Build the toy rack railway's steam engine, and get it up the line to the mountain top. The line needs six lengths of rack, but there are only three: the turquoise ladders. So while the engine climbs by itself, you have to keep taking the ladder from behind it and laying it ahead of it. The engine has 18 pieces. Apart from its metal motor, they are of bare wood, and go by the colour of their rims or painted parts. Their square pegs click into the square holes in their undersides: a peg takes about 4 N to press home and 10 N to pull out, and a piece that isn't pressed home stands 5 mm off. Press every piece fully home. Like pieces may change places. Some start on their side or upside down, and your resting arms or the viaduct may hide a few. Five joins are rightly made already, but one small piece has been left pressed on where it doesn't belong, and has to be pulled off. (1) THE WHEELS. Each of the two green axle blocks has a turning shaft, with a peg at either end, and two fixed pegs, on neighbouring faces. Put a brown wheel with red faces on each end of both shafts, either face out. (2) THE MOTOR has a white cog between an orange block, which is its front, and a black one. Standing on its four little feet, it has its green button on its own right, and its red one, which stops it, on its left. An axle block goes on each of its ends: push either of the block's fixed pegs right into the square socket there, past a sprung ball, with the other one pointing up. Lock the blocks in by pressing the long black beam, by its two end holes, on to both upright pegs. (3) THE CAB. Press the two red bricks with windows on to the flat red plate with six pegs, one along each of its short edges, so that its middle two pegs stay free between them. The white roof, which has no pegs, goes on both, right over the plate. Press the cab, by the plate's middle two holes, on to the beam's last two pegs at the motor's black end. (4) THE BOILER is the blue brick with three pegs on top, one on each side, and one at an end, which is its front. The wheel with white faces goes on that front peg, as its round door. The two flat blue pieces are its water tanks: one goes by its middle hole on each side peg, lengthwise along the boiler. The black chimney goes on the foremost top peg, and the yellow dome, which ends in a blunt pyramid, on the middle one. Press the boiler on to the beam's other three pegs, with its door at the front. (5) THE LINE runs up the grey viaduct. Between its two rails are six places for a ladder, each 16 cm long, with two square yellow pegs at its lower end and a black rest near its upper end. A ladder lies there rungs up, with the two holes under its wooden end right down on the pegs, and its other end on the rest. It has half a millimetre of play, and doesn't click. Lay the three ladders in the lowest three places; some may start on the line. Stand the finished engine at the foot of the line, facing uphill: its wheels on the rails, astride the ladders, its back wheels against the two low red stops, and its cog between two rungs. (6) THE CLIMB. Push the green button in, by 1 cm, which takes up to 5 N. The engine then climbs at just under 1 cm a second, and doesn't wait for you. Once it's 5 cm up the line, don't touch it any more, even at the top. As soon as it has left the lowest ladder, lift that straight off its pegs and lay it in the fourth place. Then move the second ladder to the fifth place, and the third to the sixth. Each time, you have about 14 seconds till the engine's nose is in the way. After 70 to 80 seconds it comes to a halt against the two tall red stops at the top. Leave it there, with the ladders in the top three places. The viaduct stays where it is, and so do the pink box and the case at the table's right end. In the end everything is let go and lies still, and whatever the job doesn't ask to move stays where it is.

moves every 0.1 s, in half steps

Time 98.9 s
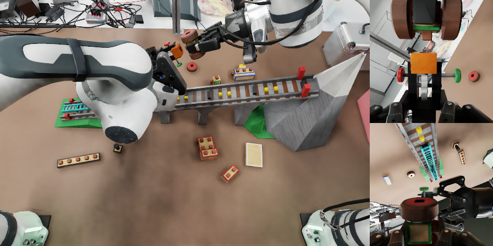C564 R509625376415552501479469407043e616552275 L490639381519531593550578464047e396552268

R504500498 L503504502
R502500497 L504504505
R502500497 L504502505
R502500497 L503502507
R502500497 L504504505
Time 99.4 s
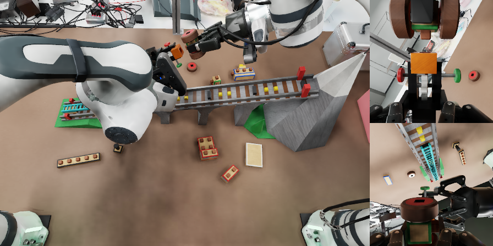C564 R509625376415552502479469407043e616552275 L490639380519531593549579464047e396552268

R502500497 L504504505
R502500497 L504504505
R502500497 L505504503
R502500497 L505502503
R502500497 L507500504
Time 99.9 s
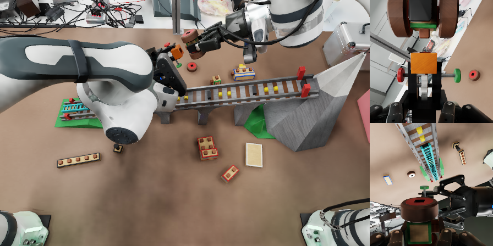C564 R509625377415552502479469407043e616552275 L489639381519531593549579464047e396552268

R502500497 L505500503
R502500497 L503500502
R502500497
R502500497
R502500497
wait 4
R498500499
R494502499499498502490
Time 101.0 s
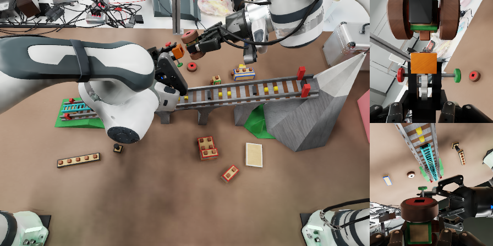C564 R509625376415552501480468407043e616552275 L490639381519530593549579464047e397552269

R488506500498496503490
R485510502497496505490
R482514506
R481520512
R481520512
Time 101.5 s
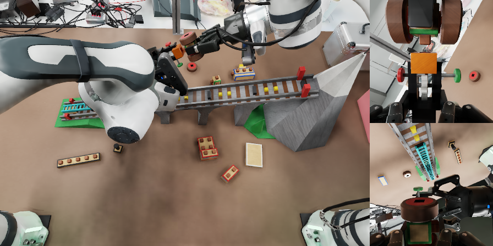C564 R508626375414550499482466408043e615552276 L490639381519530593549579464047e397552269

R478516512
R478512512
R478508512
R481506516
R482506517
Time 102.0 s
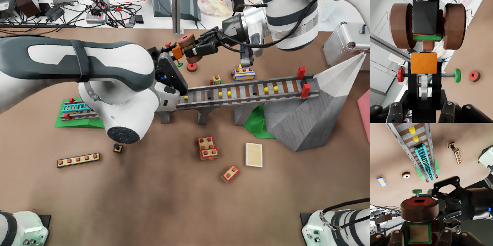C564 R507627374413550498482465408043e615552276 L490639381519530593549579464047e397552269

R484506518
R485506517
R485506517
R486506515
R488506512
R493504507
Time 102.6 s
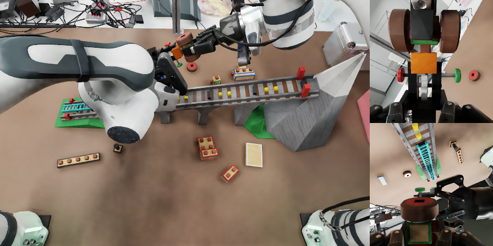C564 R505628376413550498482466407043e613553278 L490640381518531593550579464047e397552269

R496502502
hold
R503498499
R504498500
R504498500
R504498500
R504498500
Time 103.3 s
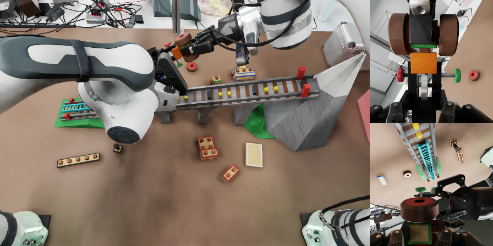C564 R504628376413550498482466407043e613554279 L490640381518531593550579464047e397552269

R504498500
R504498500
R503498499
R497502498 L510490499501502498490
R490508494498500499490 L515484498504502498490
R482512491 L524480496504504498490
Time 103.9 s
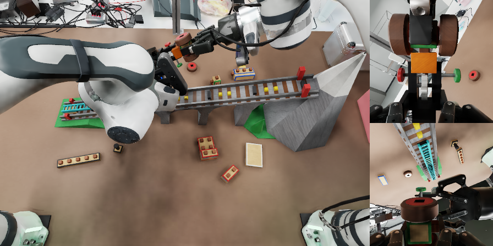C564 R504628377414550499482467407043e613554279 L490640381518531593550579464047e397552269

R475518487498496499490 L531474496505506496490
R472520488 L535470493505506496490
R471522487 L532472494505506496490
R472522488 L532472494506506499490
R472522488 L532472494506506499490
R472522488 L532472494506506499490
R472522488 L532472494506506499490
R477518491 L523480498504504498490
R484514495497498501490 L513488498503502499490
R490508496 L504494500
R496504500 L497502501500500500490
R496504500
R496504500
R496504500
R496504500
R496504500
R496504500
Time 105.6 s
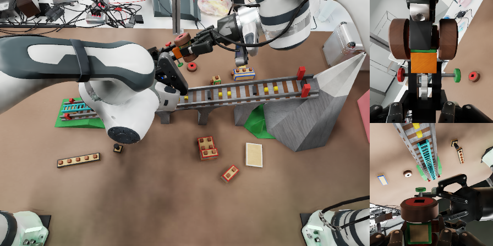C564 R504628376414550499482467407043e612554279 L491639381519531593550579464047e397552269

R496504500
R496502500
R498502499
hold
hold
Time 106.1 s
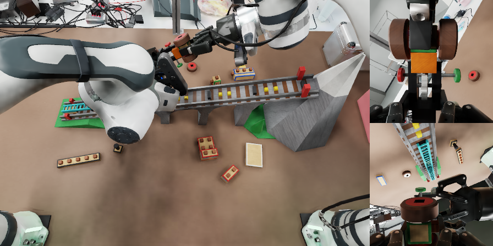C564 R503629377413550498483466407043e612554279 L490640381519531593550579464047e397552269

hold
hold
R501498498500502500526
R501498498500502500526
R501498498500502500526
R501500498500502500519
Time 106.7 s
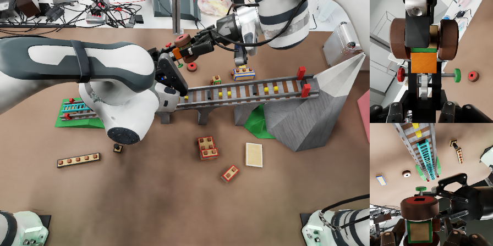C564 R503629377413550498483466408065e612554279 L491640380519531593550579464047e397552269

R501500498501502498508 L498496503
L495498504
L495498504
L495500504
L495500504
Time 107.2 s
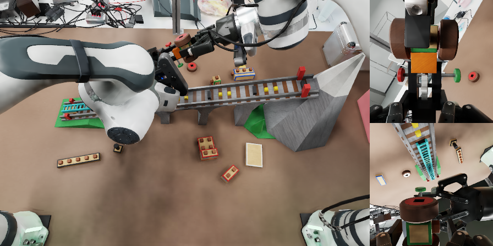C564 R503629376413550498483466408069e612554279 L491639381519531593550579464047e397552269

R504500500 L496500502
R504500498
R504500498
R514494497
R525488497
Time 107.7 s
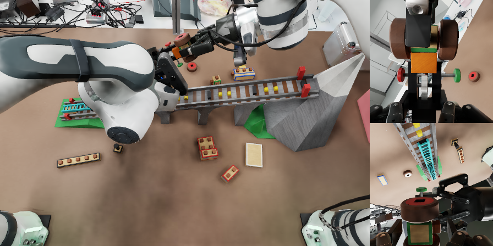C564 R503629377413550499482466408069e612554279 L490639381519531593550579464047e396552269

R547476496
R563466494
R570468494505492496507 L496496483
R572476493510486492507 L494494468
R558506505527474484506 L477502427490496508490
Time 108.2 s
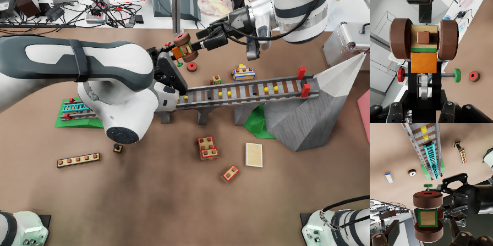C564 R513624379414551501481470406076e616552277 L490639380519531593550579464047e395552268

R542536519541462476500 L462510387482492515490
R526566535555448468500 L443542357463488529490
R512584550563438463500 L430566344448488538490
R504596566566432461500 L427588347436492543490
R499604577566428461500 L432600359430496541490
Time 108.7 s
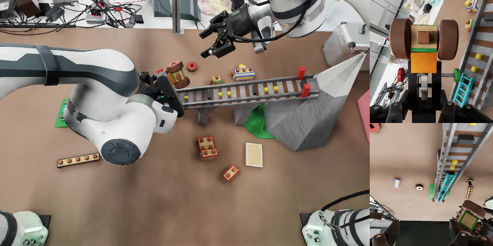C564 R518633384427568499508507401076e613554280 L481649357505557582541574446047e388548261

R499608582564424462500 L447608369426502536490
R501608583564422462500 L466610373420506531490
R503606582561418462500 L484610377419512521490
R505604580558418463500 L499606384419516513490
R505602583555416464500 L514610393421518503490
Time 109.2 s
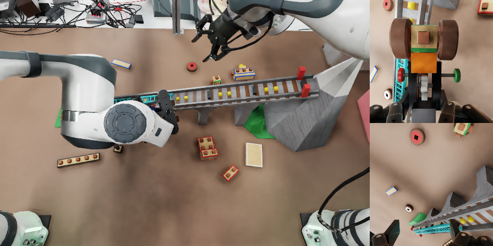C564 R517651395445584500555536425076e603564291 L474668334494590544529544415047e387548260

R507602584555414464500 L524616407423518495490
R507604584553414464500 L533634431432516489490
R509606585553412464500 L537650452439514484490
R508608587550412465500 L534650472457510485490
R506610589548410464500 L533642485472506488490
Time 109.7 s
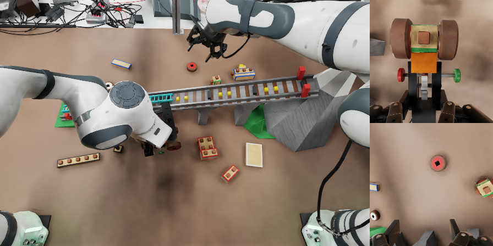C564 R518668407464593506590537478076e594576300 L476691322501600507522507403047e396552267

R505610588545410465500 L530608493484504492490
R504612589544410463500 L529576495490502494490
R505610588540412466500 L527540498493502493490
R506606586537414466500 L526518500495502492490
R507594577530426471500 L521506501495502492490
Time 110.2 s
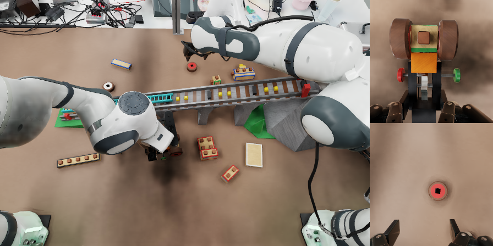C564 R518685419479596516592514536076e588590307 L478702321502600504521503402047e404556272

R509582569523436474500 L517504499494500494490
R510560556517454480500 L515506498494500494490
R510544544511466486500 L514508497494500494490
R511530532507480493500 L511508497496500495490
R513520525503486495500 L510508499
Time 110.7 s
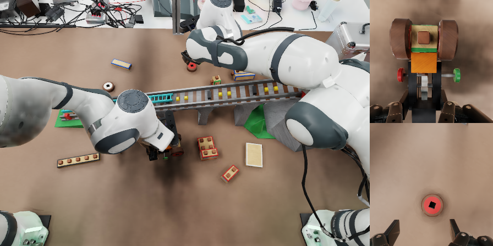C564 R517693425484596521582501557076e585600310 L479702321504600502521501402047e404557273

R516516519500492496500 L506508501
R516516517499492497500 L504506500
R517518515499494497500
R518520513498494496500
R516520512
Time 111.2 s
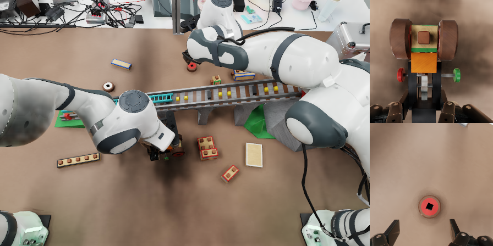C564 R519694426484596522581500559076e586600311 L480703321505600502521500402047e405557274

R509514508
R503508502
hold
R496498495
R497496493
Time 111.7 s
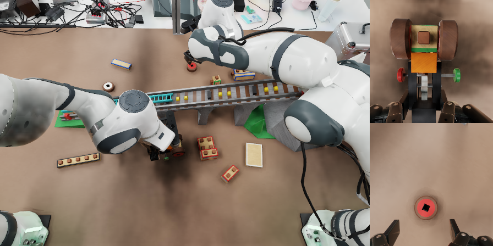C564 R519695428484597521580500560076e587603313 L480703321505600502521500402047e405557274

R500498496
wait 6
L498510499
L498522499502502501490
L498532499
L498542499
L498544499
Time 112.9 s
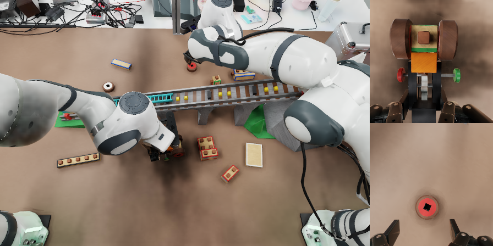C564 R519696427484597520580500560076e587603313 L480705321505600502521501402047e406558274

R503496499 L498540499
R502496501 L500532500
R500496500 L502524501
L502518501
L501514503
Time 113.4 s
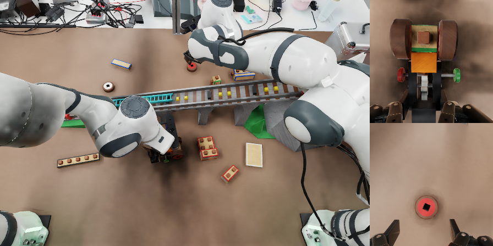C564 R519695427485597521580500560076e587603313 L480709321505600502521500402047e409560276

L501512503
L501510503
L501510503
L501510503
L501510503
L501508503
L502504504
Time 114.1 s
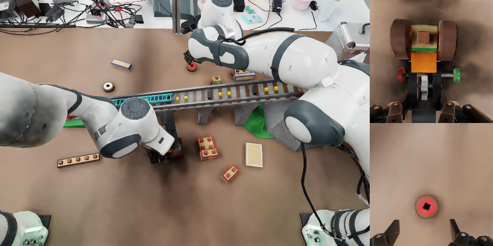C564 R519695427485597520580500559076e587602313 L480710321505600502521501402047e409560276

L503502502
hold
hold
hold
hold
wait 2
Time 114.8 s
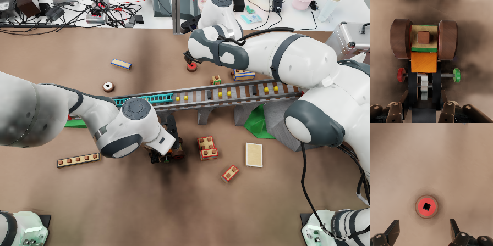C564 R519695427485597520580500559076e587602313 L481711321505600502520501402047e409561276

L498500499500498500526
L498500499500498500526
L498500499500498500526
L498500499500500500519
L497502498500500500506
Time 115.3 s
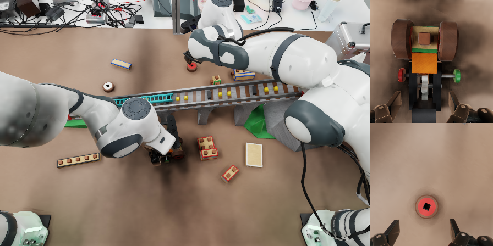C564 R519695427485597520580500559076e587603313 L481710321505600502521501402073e409561276

L497502498
L497502498
L497502498
L497502498
L497502498
L497502498
L497502498
R498516503502502501500
R493532507502504501500
R491554511500508500500
R486572515500510500500
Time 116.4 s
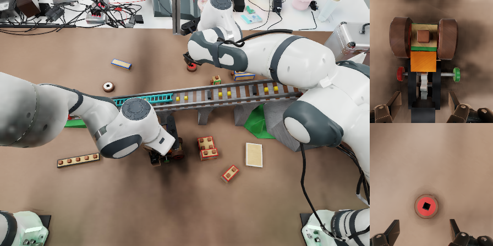C564 R520698427485597520582500557076e586604313 L480711321505600502521501402072e409561276

R484580523502508501500
R479580530504504500500
R481568531
R484554530
R485536528
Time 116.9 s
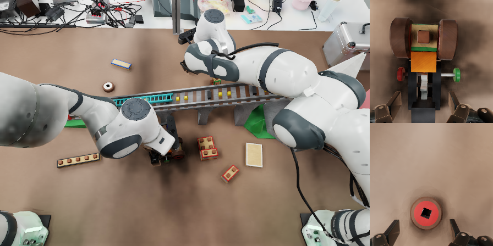C564 R518710428487597521583499555076e585614315 L480711321505600502521501402072e409561276

R489524526
R494514522
R498510518
R501506514
R502506513
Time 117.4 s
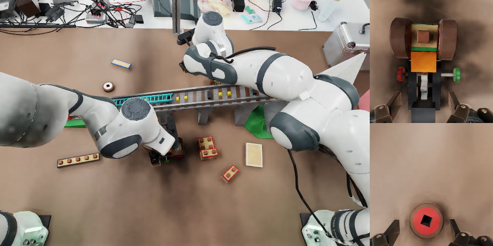C564 R516712430486597522583499555076e585619316 L480711321505600502521501402072e409561276

R501508510
R499508509
R498502508499500502460
R494498506499500502460
R492494502499500502460
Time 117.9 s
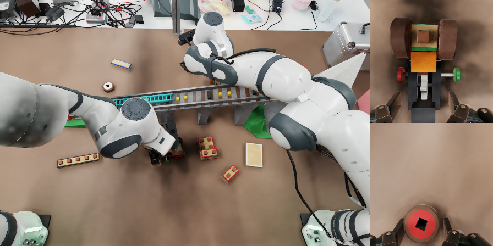C564 R517714431487597522583499555059e586622317 L480711321505600502521501402072e409561276

R493494500499500502460
R495496497499500502460
R498500496499500502460
R500500496499500502460
R502500497
